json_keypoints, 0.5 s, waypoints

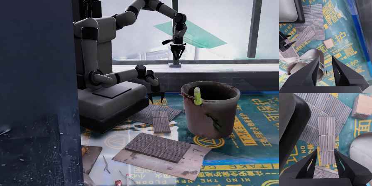R 307 143 146, -7 31 -95, 84 52 10, 50. L 303 405 361, 0 -1 -100, 1 100 -1, 35. Camera 1237 -1472 878, -51 79 -34, 84 55 0
{"right": {"points": [315.3, 105.9, 259.7, 276.9, 124.1, 142.1, 336.4, 161.0, 149.4]}, "left": {"points": [302.6, 405.9, 481.5, 303.4, 432.2, 361.2, 302.8, 377.3, 361.8]}}

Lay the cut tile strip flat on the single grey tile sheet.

{"right": {"points": [320.2, 109.2, 269.6, 283.8, 129.3, 151.4, 344.4, 166.9, 161.0]}, "left": {"points": [302.6, 405.9, 481.5, 303.5, 431.9, 361.2, 302.9, 377.7, 361.7]}}
